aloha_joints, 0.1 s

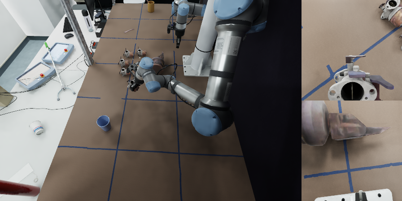R joints 8 -48 120 -117 95 92, 195 -30 187, -1 -1 -100, -14 -99 1, 7. L joints -47 -98 -103 -125 -111 -25, 516 373 125, 31 -18 -93, -62 -79 -5, 66. Camera 364 1093 1017, 3 -56 -83, -100 -4 -1
[-0.817, -1.704, -1.799, -2.189, -1.930, -0.432, 0.74, 0.145, -0.845, 2.100, -2.051, 1.653, 1.601, 0.07]

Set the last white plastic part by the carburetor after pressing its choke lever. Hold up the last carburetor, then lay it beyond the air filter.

[-0.726, -1.672, -1.877, -2.419, -1.750, -0.417, 0.30, 0.278, -0.693, 2.064, -2.184, 1.782, 1.593, 0.00]
